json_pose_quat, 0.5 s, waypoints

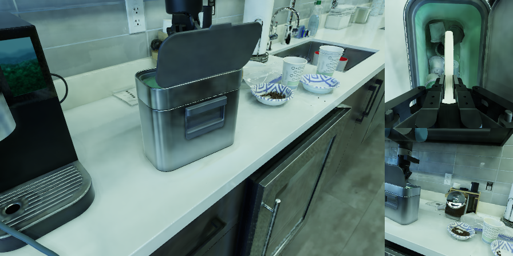R 584 297 224, -9 -1 -100, -99 -11 9, 11. Camera 98 535 405, 75 -38 -54, -46 -89 0
{"arm": {"position": [0.584, 0.297, 0.224], "rotation": [0.034, 0.745, -0.665, -0.030], "gripper": 0.011}}

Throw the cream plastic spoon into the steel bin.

{"arm": {"position": [0.582, 0.297, 0.199], "rotation": [0.030, 0.749, -0.662, -0.029], "gripper": 0.022}}
